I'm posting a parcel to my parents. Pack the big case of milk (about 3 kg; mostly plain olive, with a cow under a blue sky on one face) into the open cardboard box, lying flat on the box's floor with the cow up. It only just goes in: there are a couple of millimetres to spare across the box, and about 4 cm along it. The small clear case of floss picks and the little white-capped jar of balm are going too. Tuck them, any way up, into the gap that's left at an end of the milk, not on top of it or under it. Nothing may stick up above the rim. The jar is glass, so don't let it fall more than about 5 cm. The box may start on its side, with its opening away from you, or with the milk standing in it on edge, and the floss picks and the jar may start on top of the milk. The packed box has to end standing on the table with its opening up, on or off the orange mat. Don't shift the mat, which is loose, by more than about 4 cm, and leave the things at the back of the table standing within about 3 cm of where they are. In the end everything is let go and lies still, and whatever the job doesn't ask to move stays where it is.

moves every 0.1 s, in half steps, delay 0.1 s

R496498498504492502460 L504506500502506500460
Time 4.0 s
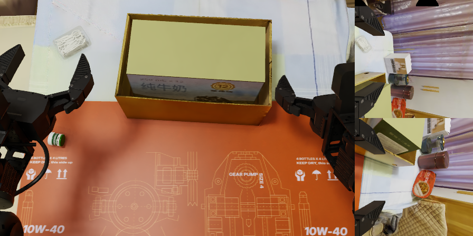C572 R560678334493559580599497510108e575670212 L440646333515527595599501484108e426675206

R494498496508484503460 L508510499504514498460
R497502490512478505460 L508524499506522498460
R495504488515472507460 L508530499508526497460e438478452
R497508484515470507460e579454430 L508538499508526497460e431474459
R497510486515470507460e566456441 L504538500508528499460
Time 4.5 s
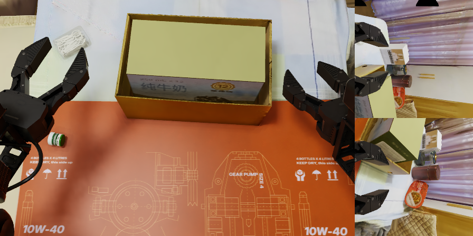C572 R556675334474548584596501529057e587665202 L444649333533520592594501467057e419673199

R497512484513470507460 L510538499508530497460
R497510486515470507463 L508536499508528497464
R497506488517470507475 L510536499508528497476
R497506488515470507489 L512534501508530497490
R495504490515470507500 L512532503510530497500
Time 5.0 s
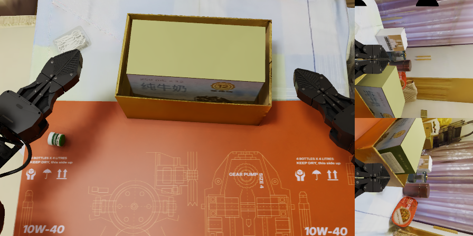C572 R553674330446532578583502556000e597658193 L447656332557511581582503442000e409669198

R495502492517470507500 L512530503510530495500
R493502492517470509500 L514532503510530495500
R492502495517470509500 L512530503510528497500
R492500495517470509500 L512528503510528497500
R490498495519470509500 L512526503510530495500
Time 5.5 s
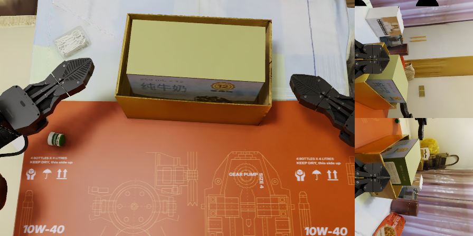C572 R550673327424516563564497577000e599658198 L451664332577503563563508423000e407669208

R492498497517472509500 L512526505510530495500
R492498499515474509500 L511524507508524497500
R494496500511482507500 L507516508506516498500
R494498502508486505500 L506512504506514498500
R492496499508484505500 L508512501506514498500
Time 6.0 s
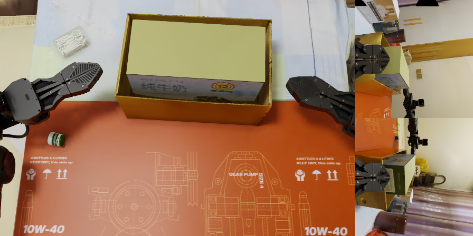C572 R549673325411504546545490589000e597660209 L454669332589497545545512411000e408669222

R492496499510484505500 L508512503506514498500
R494496500508488505500 L506508504504512498500
R494498500506488506500 L504506504504510498500
R492498499506486506500 L506508502504512498500
R494498502504492504500 L504504504502506498500
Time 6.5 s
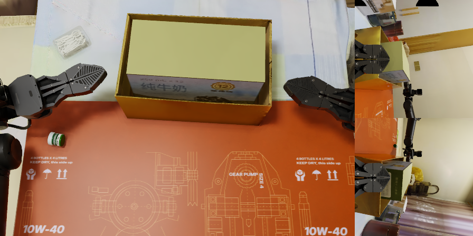C572 R547672324406497534534485593000e594662217 L456672331594494534534516407000e410668231

R498498504 L502500506
hold
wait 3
R486500501500498500500 L512498497500504502500
R476500500500496498500 L522498494500506502500
R462500501500492498500 L539498491500510502500
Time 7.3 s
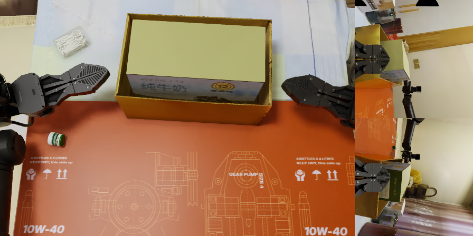C572 R546672324405496531531484594000e593662221 L457673332595493531532516407000e411667233

R454500503502488498500 L551500488500514502500
R456500503500488500500 L549500490500512502500
R464500505500492500500 L538500493500510502500
R470498500 L531500492500506502500
R472498496500496500500 L527498492502504500500
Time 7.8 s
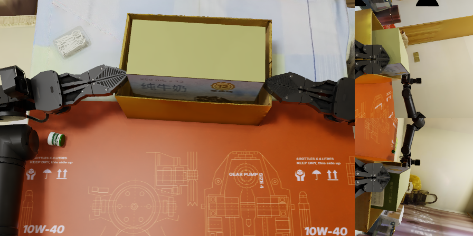C572 R536672325403497524524483596000e591663224 L467672329597495523523517404000e413668235

R471498494502496502500 L531498490502506498500
R465496490502494502500 L537498487502508498500
R467490490498492502500 L535492487498510498500e496498502
R469484488494490502500 L535486485494512500500e490496501
R469476484492486503500 L535478481492516501500
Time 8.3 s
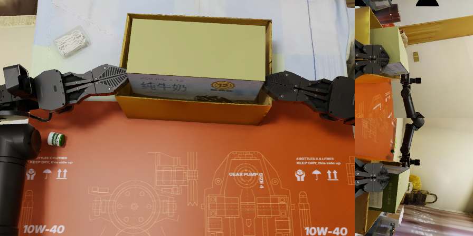C572 R535672325403497524524485596000e590663225 L469672330597495522523515404000e413667236

R468468480492486503500 L534470477492518501500
R468462478492484503500 L532464476492518499500
R470458478492484505500 L530460476492516497500
R470460478490484507500 L530462474490516497500
R470462478490484507500 L530462474490516497500
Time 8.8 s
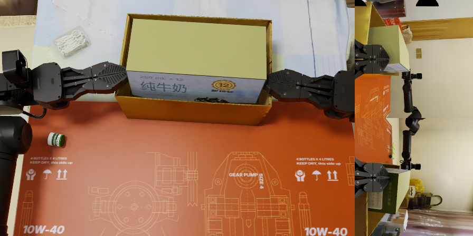C572 R535669324402500519519497598000e595660225 L469670329599500517517503401000e409666236

R470464478490486505500 L528464474490514497500
R470462478490486505500 L528462474490514495500
R472464478492486507500 L526464476494512494500
R472468480494488506500 L526468476498512494500
R473470484500490506500 L526470478502510494500
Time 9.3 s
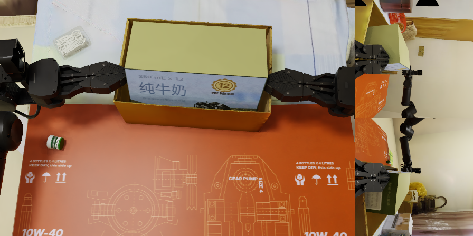C572 R535666322401501514514510599000e598658225 L469667327599503513513491401000e405664236

R473472486504492506500 L527472480504510494500
R473474486505492508500 L529474482504510494500
R473474486505492508500 L529474482503510492500
R473474486504492506500 L529474482503508492500
R475474488504492506500 L529474482506508494500
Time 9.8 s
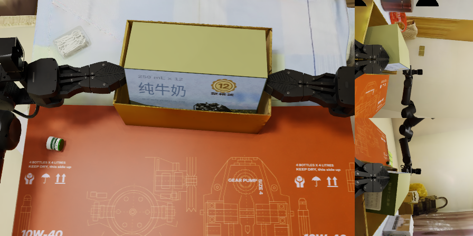C572 R535666322401502513513511599000e599657225 L468667327599504512513489401000e404664236

R475474488504492506500 L529474482506510494500
R473474488507492508500 L529474482506510494500
R473474486507492508500 L529474482506510494500
R473474488504492506500 L529476482506508494500
R473476488504494506500 L529476482506508494500
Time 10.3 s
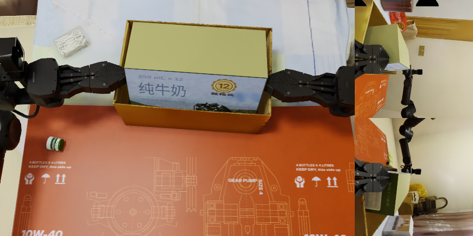C572 R535666322401502512513511599000e599657225 L469666327599503512512489401000e404664236

R473476488504494506500 L529474482506508494500
R473476488505492508500 L527476482504510494500
R500500500500500500500 L500500500500500500500
hold
R494506502 L506506502
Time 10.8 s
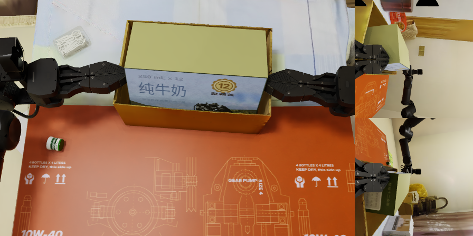C572 R535666322401502512513511599000e599657226 L468666327599504512513490401000e404663236

R492506503 L508506501
R492504503 L508504501
R492504501 L510504499
R492504499 L510504497
R492504499 L508504497
R486502497500498502500 L516502495498502498500
R477500494 L524500492498504496500
R471498492500496504500 L531496488500506496500
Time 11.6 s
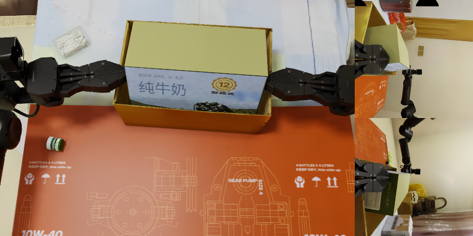C572 R535666322401501513513510599000e599657226 L468666327599502512513490401000e405663236

R463494489502494504500 L539494485502506496500
R463482491500492506500 L539482485500510496500
R461468491496490506500 L541468487498512494500
R461454489486486507500 L541452485486516495500
R461440485479482510500 L541440481477520494500
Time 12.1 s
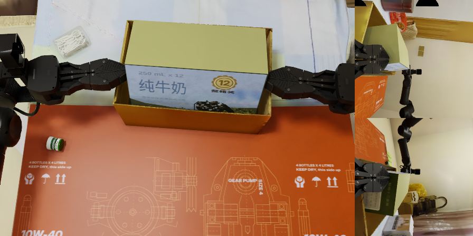C572 R535665323401501512512515598000e599657227 L469666328599503511512485402000e404663238

R463436483473480512500 L540436477473522494500
R465440485473480512500 L540438475473524492500
R465450487475482514500 L540446475473520490500
R463456489475484514500 L541452479475518488500
R464474495479488512500 L543470485479514491500
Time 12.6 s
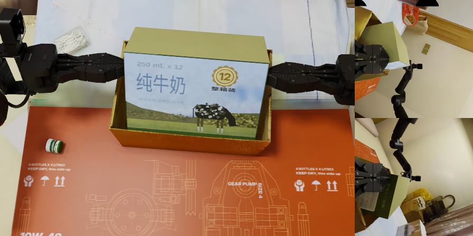C572 R535660323400499504503543590000e602652233 L468661328600506503505457410000e401658243

R464480499485492511500 L541476489483512491500
R464490501491494509500 L541486491489510491500
R462500501493494509500 L541494491495508490500
R466502494497494508500 L539496487497508492500
R465504490498494506500 L535502485498506494500
